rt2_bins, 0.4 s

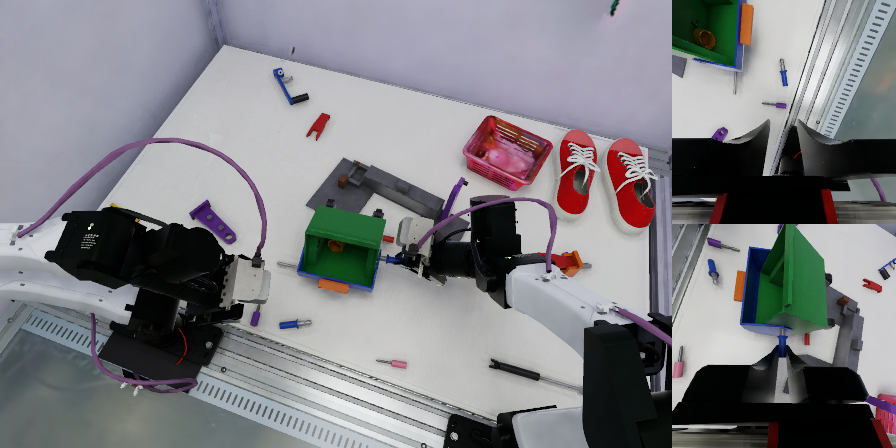R 238 -55 80, 3 88 -47, 96 11 27, 11. L 55 170 107, 25 -58 -77, -95 -29 -9, 42. Camera -153 -67 800, 50 17 -85, 33 -94 1

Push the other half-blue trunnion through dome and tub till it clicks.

0 128 128 128 128 128 128 255 125 124 105 105 127 134 132
